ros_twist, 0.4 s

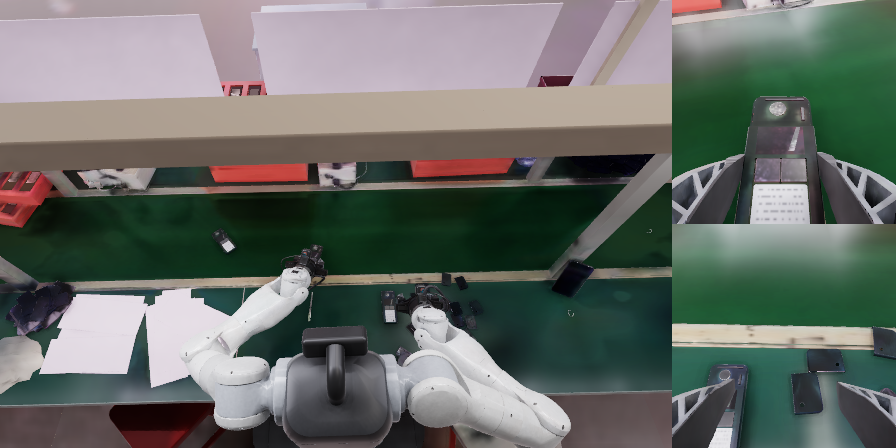R 346 -253 105, 70 1 -71, 2 -100 0, 71. L 522 88 57, 73 -20 -66, -27 -96 -1, 49. Camera -172 -14 1354, 55 1 -84, -2 -100 -2

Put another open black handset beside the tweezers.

right_twist: {linear: {x: 0.000, y: 0.000, z: 0.000}, angular: {x: 0.00, y: 0.00, z: 0.00}}
right_gripper: {position: 0.072}
left_twist: {linear: {x: -0.240, y: 0.156, z: -0.003}, angular: {x: -0.01, y: 0.01, z: 0.44}}
left_gripper: {position: 0.037}
